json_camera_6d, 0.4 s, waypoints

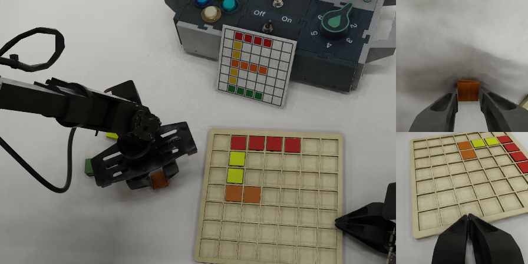R 211 134 699, -70 3 71, 35 -86 37, 0. L -64 73 774, 15 43 89, 94 -34 1, 22. Camera 729, -14 -43 -89
{"right": {"position": [0.211, 0.134, 0.699], "rotation": [-0.622, -0.508, -0.596, 0.346, -0.861, 0.374], "gripper": 0.000}, "left": {"position": [-0.064, 0.073, 0.774], "rotation": [-0.310, -0.837, 0.450, 0.939, -0.343, 0.009], "gripper": 0.022}}

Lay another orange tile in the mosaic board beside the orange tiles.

{"right": {"position": [0.212, 0.135, 0.701], "rotation": [-0.631, -0.510, -0.585, 0.347, -0.859, 0.376], "gripper": 0.000}, "left": {"position": [-0.066, 0.069, 0.764], "rotation": [-0.311, -0.837, 0.450, 0.939, -0.344, 0.009], "gripper": 0.014}}
